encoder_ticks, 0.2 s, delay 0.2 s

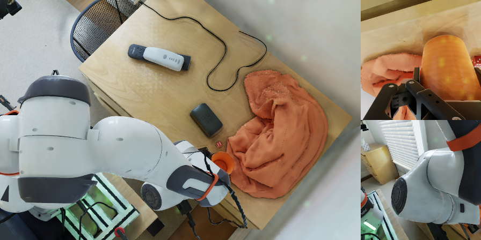R joints -57 14 13 -145 129 156 -158, 367 -322 47, 64 -17 -75, 25 97 0, 73. Camera 163 -351 1281, 17 17 -97, 72 -69 0
1395,2208,2193,394,3519,3824,255,73

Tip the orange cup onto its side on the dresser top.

1396,2125,2213,362,3433,3859,380,33
